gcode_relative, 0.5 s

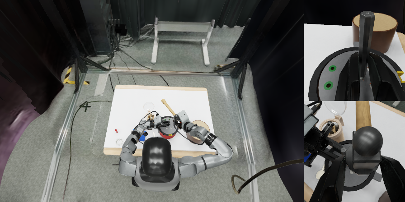R 308 -121 254, 64 46 -61, 58 -82 -1, 40. L 318 -78 160, 14 -97 -20, -99 -14 -1, 11. Camera -124 22 1224, 50 1 -87, 2 -100 0

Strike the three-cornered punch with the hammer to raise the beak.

T1 G91 G1 X-0.7 Y-53.7 Z-21.8 A1.5 B-1.2 C-3.0 S0.0
T2 G91 G1 X-1.5 Y-1.9 Z10.2 A0.0 B0.0 C0.0 S0.0
